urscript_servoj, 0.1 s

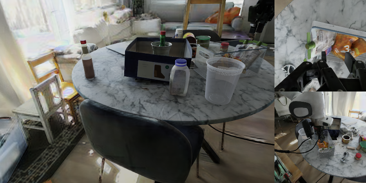R joints -23 -3 -16 -137 4 137 -16, 392 -307 195, 5 2 -100, 45 89 4, 40. Camera 284 565 358, 57 -65 -51, -76 -64 -3
servoj([-0.3992, -0.0569, -0.2836, -2.3893, 0.0640, 2.3874, -0.2761])
rq_move(140)

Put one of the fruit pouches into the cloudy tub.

servoj([-0.4222, 0.0393, -0.3082, -2.2970, 0.0480, 2.3547, -0.3366])
